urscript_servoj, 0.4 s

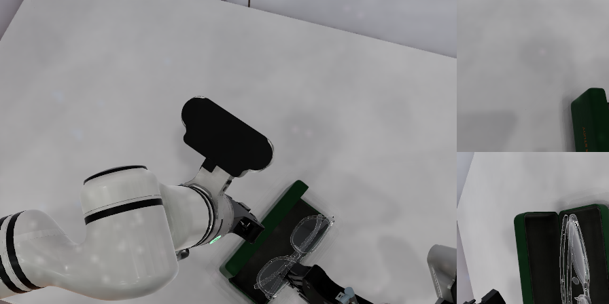R joints -8 110 -122 -84 -96 -37 190, 266 -25 55, 38 73 -57, -34 -46 -82, 4. L joints -31 -113 128 105 161 83 -220, 325 51 101, 38 -20 -90, -47 -88 0, 0. Camera 100 21 785, 40 8 -91, 20 -98 0
servoj([-0.1319, 1.9112, -2.1235, -1.4700, -1.6832, -0.6393, 3.3216]) # right
rq_move(238) # right
servoj([-0.5375, -1.9784, 2.2393, 1.8337, 2.8033, 1.4436, -3.8317]) # left
rq_move(255) # left

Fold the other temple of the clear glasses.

servoj([-0.0615, 1.9995, -2.1267, -1.3354, -1.6837, -0.6009, 3.2756]) # right
rq_move(255) # right
servoj([-0.5724, -1.9395, 2.2763, 1.8337, 2.7751, 1.4227, -3.8899]) # left
